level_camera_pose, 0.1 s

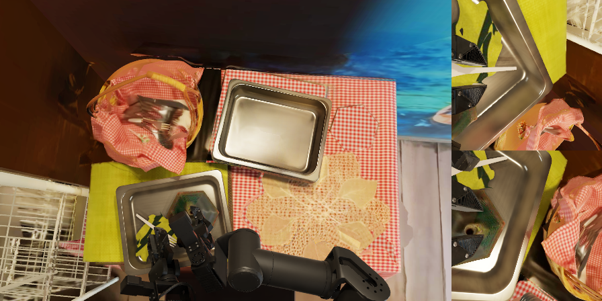R -112 1029 9, -30 80 52, 86 0 50, 34. L -214 1070 -51, -32 58 75, 55 -53 65, 30. Camera 1131, -1 98 18, 100 1 0
R472757252470580552586500550034 L446767237468558575555447565030

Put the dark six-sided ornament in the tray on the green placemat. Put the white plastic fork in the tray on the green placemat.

R472755252470580552587500550036 L446767236468559574555448565032
